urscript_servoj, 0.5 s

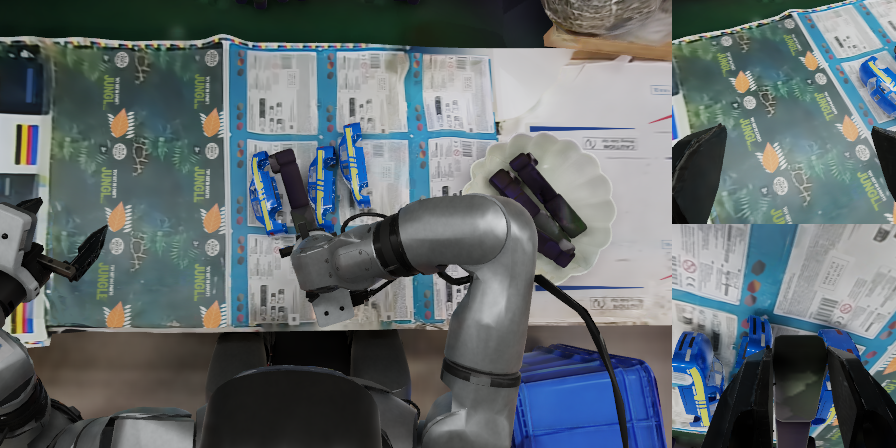R joints -110 -29 114 -25 -16 6 48, 204 -6 83, 18 5 -98, -31 95 -1, 29. L joints 2 51 53 -40 -8 82 -74, 228 279 198, 73 -33 -60, -37 -93 6, 80. Camera 143 3 872, 12 -5 -99, 0 -100 5
servoj([-1.9170, -0.5051, 1.9944, -0.4396, -0.2791, 0.1105, 0.8425]) # right
rq_move(163) # right
servoj([0.0351, 0.8925, 0.9167, -0.6935, -0.1432, 1.4378, -1.2931]) # left
rq_move(0) # left

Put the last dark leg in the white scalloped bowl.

servoj([-1.9139, -0.5137, 1.9826, -0.4318, -0.2656, 0.1263, 0.8460]) # right
rq_move(255) # right
